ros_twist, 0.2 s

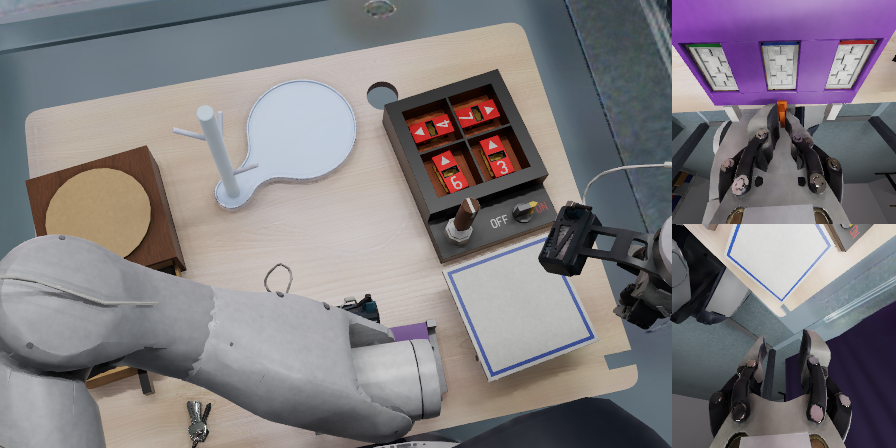R 244 -320 239, 1 0 -100, 77 -64 1, 44. L 197 -24 67, -1 0 -100, -4 -100 0, 6. Camera 128 39 1029, 32 -7 -95, -21 -98 0

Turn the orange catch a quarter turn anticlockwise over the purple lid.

right_twist: {linear: {x: 0.000, y: 0.000, z: 0.000}, angular: {x: 0.00, y: 0.00, z: 0.00}}
right_gripper: {position: 0.044}
left_twist: {linear: {x: 0.004, y: 0.006, z: 0.001}, angular: {x: 0.00, y: 0.00, z: 0.00}}
left_gripper: {position: 0.022}
